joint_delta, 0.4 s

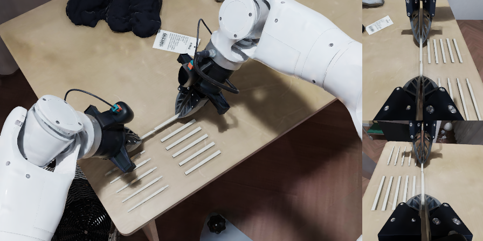R joints -41 -39 28 -60 16 -7 73, 447 -263 27, -2 58 -82, 100 2 0, 6. L joints 51 -91 -44 -61 21 32 -64, 444 -147 24, 2 -57 -82, -100 -2 -1, 4. Camera 91 -28 820, 38 -25 -89, -54 -84 0

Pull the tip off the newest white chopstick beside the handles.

R500491492517499489493494 L521557487459491482482496
